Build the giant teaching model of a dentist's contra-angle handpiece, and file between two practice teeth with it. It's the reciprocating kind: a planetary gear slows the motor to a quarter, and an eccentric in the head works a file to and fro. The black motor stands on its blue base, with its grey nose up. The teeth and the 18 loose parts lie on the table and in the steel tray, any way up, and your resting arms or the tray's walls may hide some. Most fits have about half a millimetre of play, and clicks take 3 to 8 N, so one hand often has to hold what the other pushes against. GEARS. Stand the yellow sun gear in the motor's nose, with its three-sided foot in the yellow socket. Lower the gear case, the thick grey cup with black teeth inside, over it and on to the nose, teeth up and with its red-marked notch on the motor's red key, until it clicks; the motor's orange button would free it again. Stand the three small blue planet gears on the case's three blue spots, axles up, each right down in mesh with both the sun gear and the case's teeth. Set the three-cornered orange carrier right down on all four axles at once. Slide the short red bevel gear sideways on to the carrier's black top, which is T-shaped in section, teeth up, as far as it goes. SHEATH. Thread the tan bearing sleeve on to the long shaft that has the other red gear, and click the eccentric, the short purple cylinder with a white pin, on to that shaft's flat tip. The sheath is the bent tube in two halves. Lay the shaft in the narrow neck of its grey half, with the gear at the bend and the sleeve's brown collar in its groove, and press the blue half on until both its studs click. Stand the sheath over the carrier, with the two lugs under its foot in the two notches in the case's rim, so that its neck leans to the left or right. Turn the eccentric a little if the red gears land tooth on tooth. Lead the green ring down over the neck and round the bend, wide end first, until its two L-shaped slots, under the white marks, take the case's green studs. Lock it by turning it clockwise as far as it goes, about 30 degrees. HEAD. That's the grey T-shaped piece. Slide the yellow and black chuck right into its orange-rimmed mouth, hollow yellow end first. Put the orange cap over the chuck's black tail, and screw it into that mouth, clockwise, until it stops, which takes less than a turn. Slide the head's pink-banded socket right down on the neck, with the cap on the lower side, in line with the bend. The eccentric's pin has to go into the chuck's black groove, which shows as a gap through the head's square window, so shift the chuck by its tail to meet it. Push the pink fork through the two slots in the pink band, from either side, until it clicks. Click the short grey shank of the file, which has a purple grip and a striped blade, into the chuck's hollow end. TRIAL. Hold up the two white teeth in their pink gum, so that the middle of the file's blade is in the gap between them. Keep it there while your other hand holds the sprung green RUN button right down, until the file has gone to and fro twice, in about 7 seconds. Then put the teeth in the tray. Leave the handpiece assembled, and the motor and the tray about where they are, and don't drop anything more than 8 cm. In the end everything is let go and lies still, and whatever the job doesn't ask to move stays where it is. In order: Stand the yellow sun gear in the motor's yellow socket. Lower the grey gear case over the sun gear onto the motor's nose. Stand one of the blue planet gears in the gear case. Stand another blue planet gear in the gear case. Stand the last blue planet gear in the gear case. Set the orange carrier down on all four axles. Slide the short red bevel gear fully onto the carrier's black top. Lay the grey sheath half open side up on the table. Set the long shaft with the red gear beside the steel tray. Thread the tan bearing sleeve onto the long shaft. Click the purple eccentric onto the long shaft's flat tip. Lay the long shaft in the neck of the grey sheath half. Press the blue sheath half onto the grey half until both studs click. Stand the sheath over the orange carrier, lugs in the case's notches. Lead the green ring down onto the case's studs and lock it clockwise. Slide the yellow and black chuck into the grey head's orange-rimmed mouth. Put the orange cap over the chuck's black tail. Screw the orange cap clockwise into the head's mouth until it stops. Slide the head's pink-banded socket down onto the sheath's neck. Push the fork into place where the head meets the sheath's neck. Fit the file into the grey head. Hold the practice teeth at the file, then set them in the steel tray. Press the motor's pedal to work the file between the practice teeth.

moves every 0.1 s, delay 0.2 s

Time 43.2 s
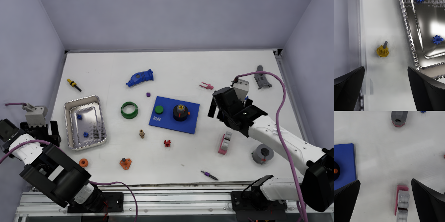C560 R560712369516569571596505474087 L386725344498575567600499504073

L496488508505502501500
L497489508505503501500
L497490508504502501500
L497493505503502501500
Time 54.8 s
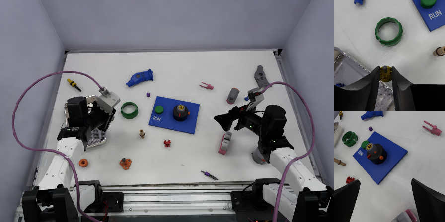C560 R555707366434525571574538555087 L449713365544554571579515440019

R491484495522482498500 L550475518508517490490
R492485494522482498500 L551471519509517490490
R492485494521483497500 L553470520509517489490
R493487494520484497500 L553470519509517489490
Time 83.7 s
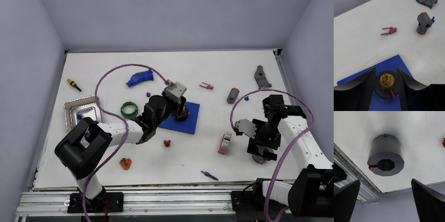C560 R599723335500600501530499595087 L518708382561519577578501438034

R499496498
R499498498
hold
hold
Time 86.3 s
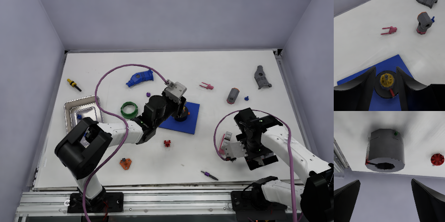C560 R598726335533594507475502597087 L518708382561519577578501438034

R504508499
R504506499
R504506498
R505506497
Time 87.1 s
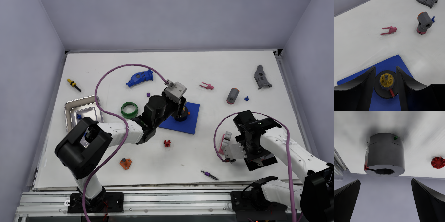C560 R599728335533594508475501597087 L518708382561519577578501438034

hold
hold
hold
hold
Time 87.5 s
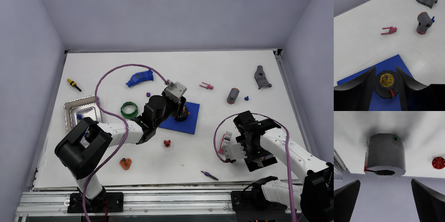C560 R599729335534594508474501597087 L518708382561519577578501438034

R500506500
R500512500
R500515500
R500511502
R499510503
R499509503
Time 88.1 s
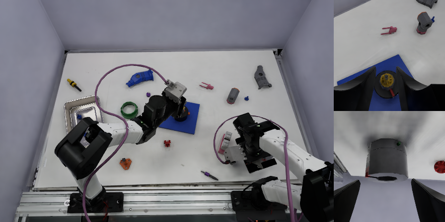C560 R599732334534594508475501597087 L518708382561519577578501438034

R499511502
R500509501
R499509502
R499509502
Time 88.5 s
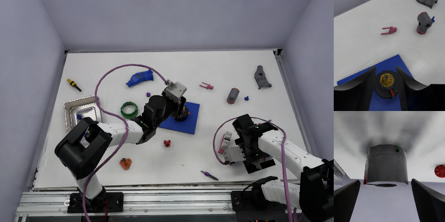C560 R599734335534594508475501597087 L518708382561519577578501438034

R499508502
R499505501
R499502501
R500502501
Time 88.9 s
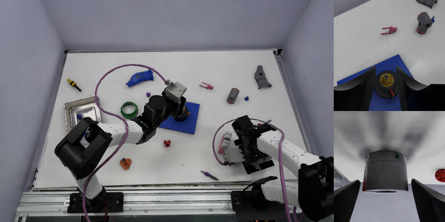C560 R599736335534594508475501597087 L518708382561519577578501438034

hold
hold
hold
hold
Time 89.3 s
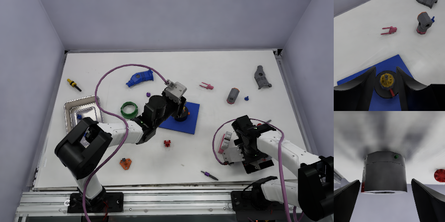C560 R599737335534594509475500597087 L518708382561519577578501438034

hold
hold
hold
R500500499501500500460
R500500499501500500460
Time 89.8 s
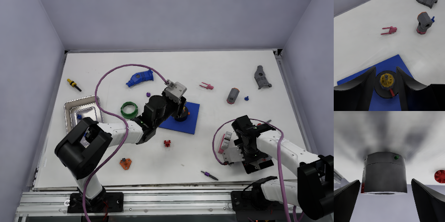C560 R599737335534594508475501597087 L518708382561519577578501438034

R500499500501500500460
R499499500501500500460
R499499500501500500460
R499499500501501500460
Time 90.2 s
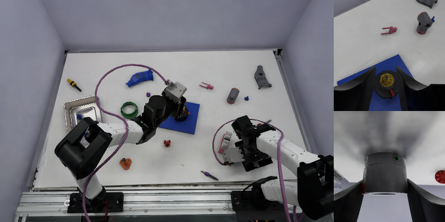C560 R599737335534594508475501597068 L518708382561519577578501438034

hold
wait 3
R500489500 L494490495493500497540
R499479500500499500490 L488480490485500494540
R494468504506499503490 L483470486478500491540
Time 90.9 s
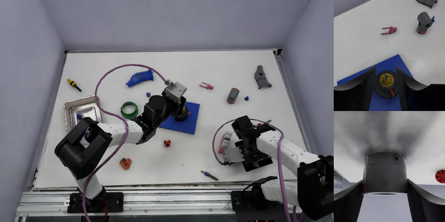C560 R599737335534594508475500597068 L518708382561519577578501438040

R489459509511500505490 L482458485475500487513
R482459512517500509490 L482454487474498486508
R479463512519501511490 L484461484471498487500
R477469512520502513490 L484470480469498488500
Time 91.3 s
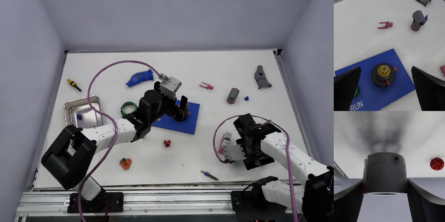C560 R598729336531594516475492597068 L514701379562527573578486439085

R475471513521502515490 L483472478467497489500
R473472515521503518490 L482471478467496488500
R470471518522503520490 L482468477468495488500
R468470521523503522490 L482467476469495488500
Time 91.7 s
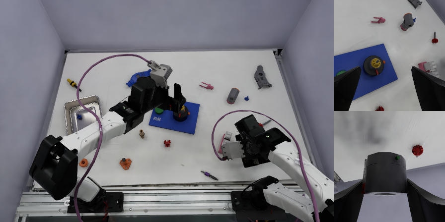C560 R593721338521592533478472593068 L510691375564537568577464447085

R465470524524503523490 L481468476469494488500
R464469525524503525490 L482469477471494489500
R463469525524503527490 L483470478472493489500
R462469525523503528490 L485473478476494490500
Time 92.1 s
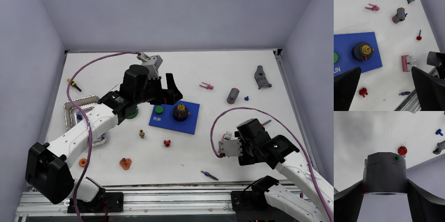C560 R586716340508587549486453587068 L506683371564547560575445463085

R461470525522502528490 L487475480478494491500
R461472524520502529490 L488477482482495492500
R461473523519502529490 L489477485484495492500
R460471523519502531490 L490479487487496493500
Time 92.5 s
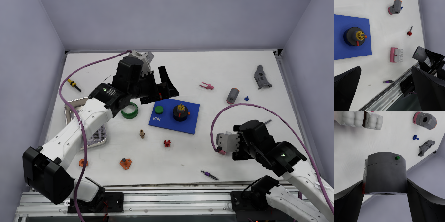C560 R579710344492577564501436577068 L503678367565554554572434480085

R458469524520501532490 L491480489489496494500
R457467524520501533490 L493482491492497495500
R457465524519501534490 L495483493495498496500
R456462524519500535490 L495486495497498496500
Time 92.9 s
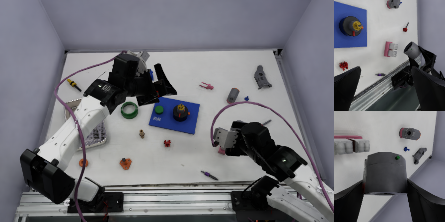C560 R571707347479565573518429569068 L501675365565558550570429490085

R456459524518500536490 L495486496498498496500
R455458523518499537490 L496486497499498496500
R454455522518498538490 L496486497499499497500
R453454521517497539490 L496486497499499497500
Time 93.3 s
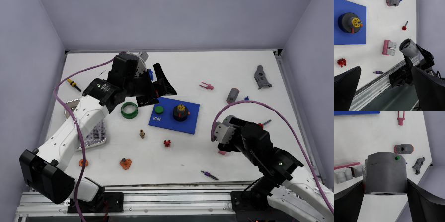C560 R563705351467551579537430561068 L501675364565558549569428493085

R453452521517497539490 L497488498
R452450521515497539490 L499493498
R452450520515496539490 L500499498
R452448519514495540490
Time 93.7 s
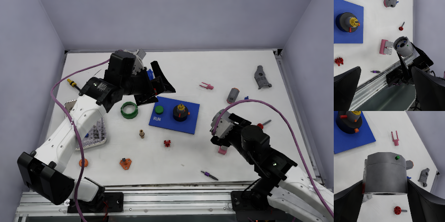C560 R554701355457535583556438555068 L500671364566557549568426494085

R453446518514495541490
R453444516512494542490 L501502501
R452441515512493542490
R452441514510492542490
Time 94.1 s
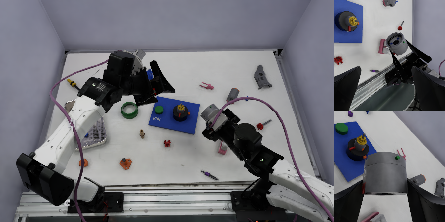C560 R543699359450522584570453554068 L500671363566557549567426495085

R452441513509491542490
R452439512507490542490
R463438509509492535490
R462433509509492535490
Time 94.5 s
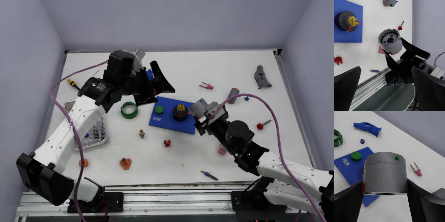C560 R532697363445511583579474556068 L500671363566557549567426495085

R471434506511493529490
R465436507508492531490
R463440507505491532490
R467443505506491528490
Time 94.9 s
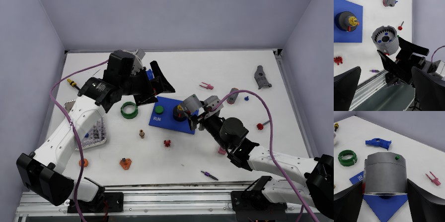C560 R524694366442502581581492558068 L500671363566557549567426495085

R468445504504490528490
R471445502503491528490
R471446503503491527490
R472448503501491527490
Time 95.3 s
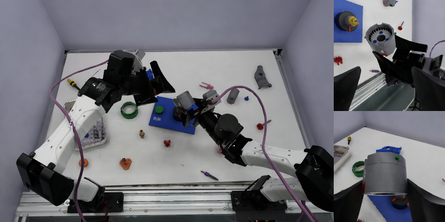C560 R517691368439498580579509560068 L500671363566557549567426495085

R475451502501491525490
R479453501502492523490
R482455500502492522490
R485457499501493522490
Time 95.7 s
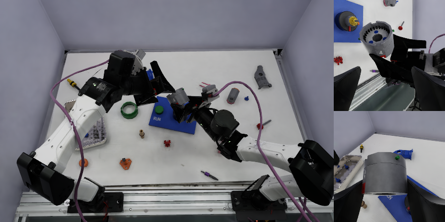C560 R512688369438496578575526561068 L500671363566557549567426495085

R488458498502493521490
R492458497502494520490
R495460497503495518490
R498462496504496517490
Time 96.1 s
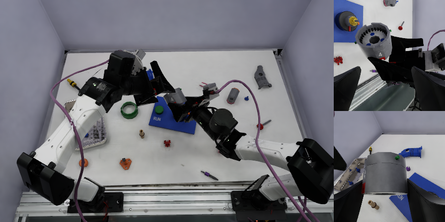C560 R509688368436496577569539560068 L500671363566557549567426495085

R499462496506496515490
R499463497507496513490
R499463497509496511490
R500463497509497510490
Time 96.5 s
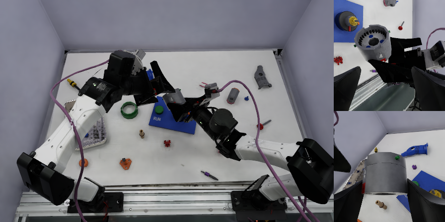C560 R508688368435496576566547559068 L500671363566557549567426495085

R500464497510497510490
R500464497510497510490
R500466498510498509490
R500472499508499508490
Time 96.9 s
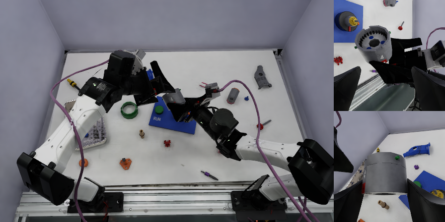C560 R508686367434494575564549560068 L500671363566557549567426495085

R500478499506499506490
R500485500504500504490
R500490501503500502490
R500495501
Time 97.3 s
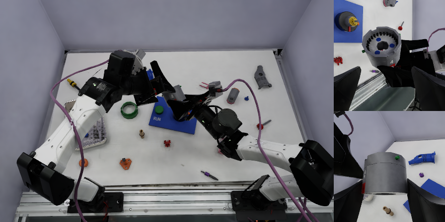C560 R508680367434486574560549563068 L500671363566557549567426495085

R499498501
hold
hold
hold
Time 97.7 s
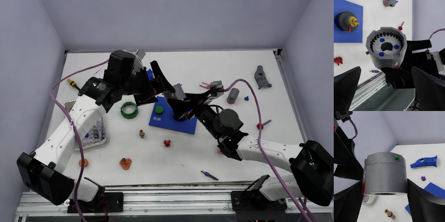C560 R508678367434483573559549564068 L500671363566557549567426495085

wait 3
R500501502
R500502502
R500503502
R500503501
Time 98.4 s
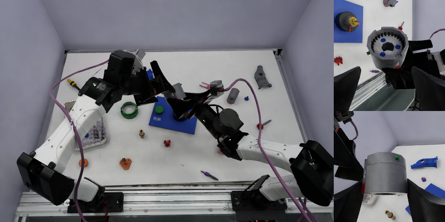C560 R508678367434482573559549565068 L500671363566557549567426495085

R500504501
R500504501
R500504500
R500504500
R500503500
R500502500
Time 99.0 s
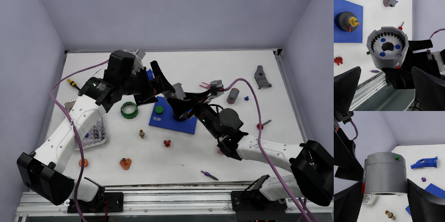C560 R508678367434483573559549565068 L500671363566557549567426495085

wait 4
L507504504
L513507507501500501500
L514508507
L516509507
L514507506
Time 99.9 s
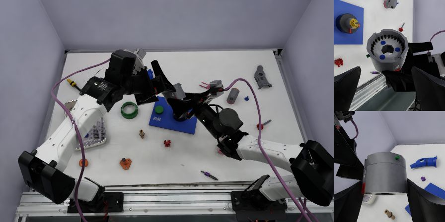C560 R508678367434483573559549564068 L501672365565557549568427495085

L512505506
L511506504
L511506503
L511506502
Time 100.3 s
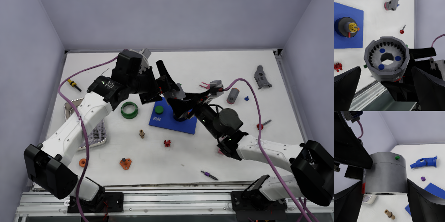C560 R508678367434483573559549564068 L504675367565557550569427494085

L510506502
L510507502
L510507502
L508506500
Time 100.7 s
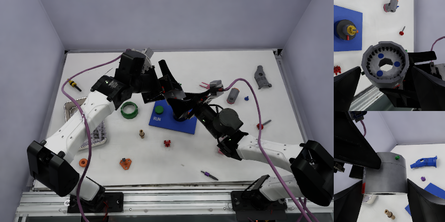C560 R508678367434483573559549564068 L505676369565557550568427494085

L507504499
L505503497
L505503497
L504503497
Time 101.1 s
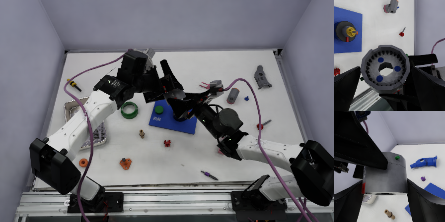C560 R508678367434483573559549564068 L507677370565557551568427494085

L504503496
L504504497
L502504498
L501504499
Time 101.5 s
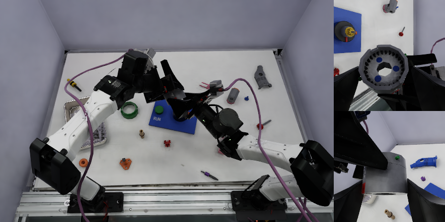C560 R508678367434483573559549564068 L507676370565557550568427494085

L500504500
L499503500
L500502499
hold
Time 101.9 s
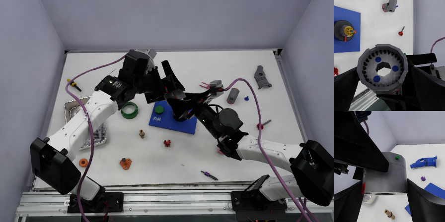C560 R508678367434483573559549564068 L508677369565557550568427494085

hold
L500500499500500500460
L500499500500500500460
L500499499500500500460
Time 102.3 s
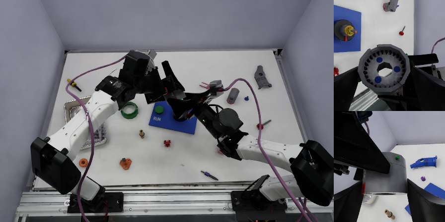C560 R508678367434483573559549564068 L508678369565557550568427494080

L500499499500501500460
L500499499500501500460
L500499499500500500460
hold
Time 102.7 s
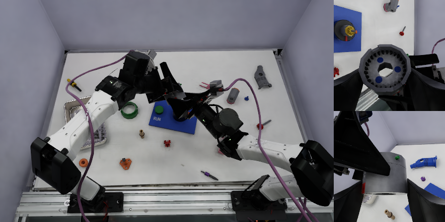C560 R508678367434483573559549564068 L508678369565557550568427495068

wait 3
R500501500500500500519
R500501500500500500519
R500501500500500500518
R500503500
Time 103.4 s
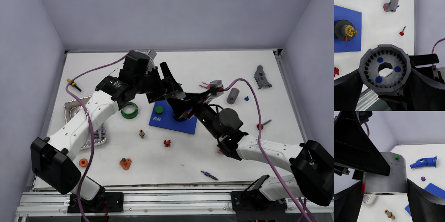C560 R508678367434483573559549565076 L508678369565558550568427495068

R505506493 L500497502
R509507486 L500497502
R510507485 L500497502
R512501484 L500497502
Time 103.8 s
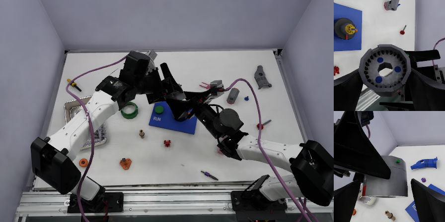C560 R509678366434483573559549565085 L508678369565558549569428495068

R510499485 L500497502
R509503485 L500497502
R507505486 L500497502
R506505487 L500497502
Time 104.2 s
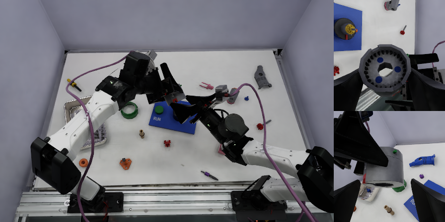C560 R512679363435482573559549564085 L508678369565558549569428495068

R505507488 L500497501
R505507489498499498500 L500497501
R505508489498499498500 L500497501
R504508490498499497500 L500497501
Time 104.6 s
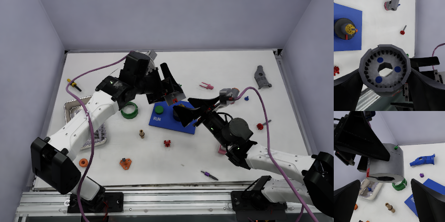C560 R515678360435480573558549565085 L508678369565558549569428495068

R502509492497499497500 L500497501
R500509494497499497500 L500497501
R499510495497499497500 L500498501
R498510496497499497500 L500498501
